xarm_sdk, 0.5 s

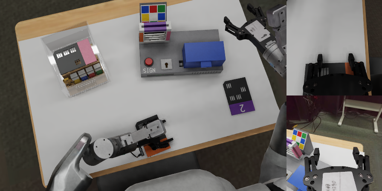R 464 -343 241, 94 23 -26, 25 -97 2, 70. L 238 -73 15, 9 -82 -57, -99 -10 0, 55. Camera 116 32 1058, 24 -7 -97, -27 -96 0
right.set_servo_cartesian([463.5, -342.7, 240.8, 175.1, -74.7, 18.9])
right.set_gripper_position(850)
left.set_servo_cartesian([238.4, -73.3, 14.7, -179.6, -55.1, -84.4])
left.set_gripper_position(673)

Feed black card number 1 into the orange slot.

left.set_servo_cartesian([223.8, -10.1, 12.9, -179.9, -54.8, -84.1])
